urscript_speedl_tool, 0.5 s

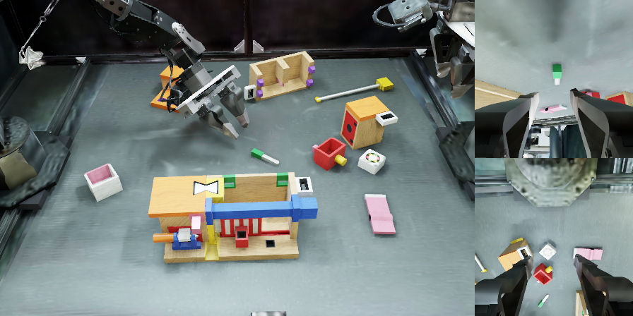R 324 378 555, 0 100 0, -2 0 -100, 49. L -12 526 628, 55 75 -37, 58 -2 82, 31. Camera 586, -2 70 72, 100 3 0

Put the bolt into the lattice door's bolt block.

speedl(in_tool([0.000, 0.000, 0.000, 0.00, 0.00, 0.00]), a=5) # right
rq_move(47) # right
speedl(in_tool([0.004, 0.004, 0.026, 0.00, 0.00, -0.01]), a=5) # left
rq_move(122) # left
